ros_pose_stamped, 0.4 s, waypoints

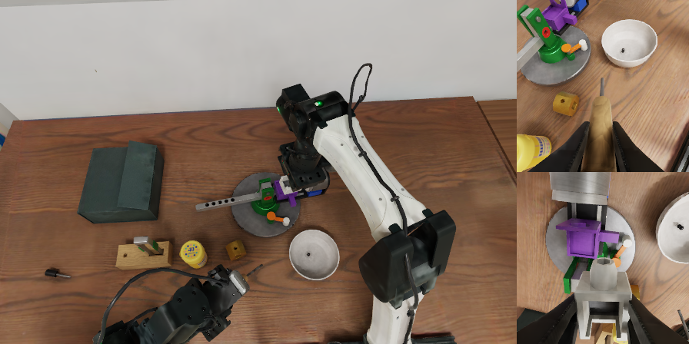R 367 -101 198, 1 11 -99, -96 -28 -4, 35. L 149 49 175, 49 -57 -66, -81 -58 -10, 18. Camera 55 -3 819, 48 -3 -88, -6 -100 -1
right_pose: {position: {x: 0.3674, y: -0.1006, z: 0.1978}, orientation: {x: -0.800, y: 0.598, z: 0.029, w: 0.045}}
right_gripper: {position: 0.0355}
left_pose: {position: {x: 0.1490, y: 0.0495, z: 0.1747}, orientation: {x: 0.800, y: -0.436, z: 0.384, w: 0.148}}
left_gripper: {position: 0.0185}

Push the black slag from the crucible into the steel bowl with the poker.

right_pose: {position: {x: 0.4040, y: -0.0887, z: 0.1770}, orientation: {x: -0.767, y: 0.642, z: 0.003, w: 0.014}}
right_gripper: {position: 0.0238}
left_pose: {position: {x: 0.1501, y: 0.1022, z: 0.1993}, orientation: {x: 0.818, y: -0.460, z: 0.338, w: 0.071}}
left_gripper: {position: 0.0044}
